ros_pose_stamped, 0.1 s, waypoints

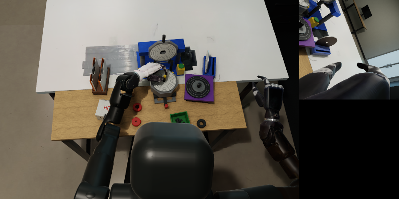R 492 -381 256, 85 45 -26, 42 -31 85, 28, tips -19 83 182, -20 130 191, -27 87 128, -44 92 126, -64 97 121. L 558 -14 126, -13 -69 -71, 92 -36 18, 15, tips -2 107 162, -4 148 168, 13 111 115, 30 104 112, 46 110 111. Camera -16 42 1180, 40 1 -92, 5 -100 1
right_pose: {position: {x: 0.4918, y: -0.3810, z: 0.2564}, orientation: {x: 0.561, y: 0.562, z: 0.581, w: 0.177}}
right_gripper: {position: 0.0280}
right_thumb: {thumb_x: -0.0191, thumb_y: 0.0834, thumb_z: 0.1817}
right_index: {index_x: -0.0198, index_y: 0.1298, index_z: 0.1907}
right_middle: {middle_x: -0.0267, middle_y: 0.0868, middle_z: 0.1277}
right_ring: {ring_x: -0.0442, ring_y: 0.0920, ring_z: 0.1255}
right_little: {little_x: -0.0639, little_y: 0.0969, little_z: 0.1208}
left_pose: {position: {x: 0.5581, y: -0.0142, z: 0.1260}, orientation: {x: 0.782, y: 0.493, z: -0.258, w: 0.280}}
left_gripper: {position: 0.0153}
left_thumb: {thumb_x: -0.0022, thumb_y: 0.1067, thumb_z: 0.1622}
left_index: {index_x: -0.0035, index_y: 0.1484, index_z: 0.1678}
left_middle: {middle_x: 0.0127, middle_y: 0.1111, middle_z: 0.1150}
left_ring: {ring_x: 0.0298, ring_y: 0.1044, ring_z: 0.1121}
left_little: {little_x: 0.0458, little_y: 0.1098, little_z: 0.1115}

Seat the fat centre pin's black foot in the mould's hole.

right_pose: {position: {x: 0.4918, y: -0.3810, z: 0.2560}, orientation: {x: 0.559, y: 0.563, z: 0.583, w: 0.179}}
right_gripper: {position: 0.0340}
right_thumb: {thumb_x: -0.0191, thumb_y: 0.0843, thumb_z: 0.1814}
right_index: {index_x: -0.0198, index_y: 0.1288, index_z: 0.1906}
left_gripper: {position: 0.0000}
left_thumb: {thumb_x: -0.0022, thumb_y: 0.1065, thumb_z: 0.1623}
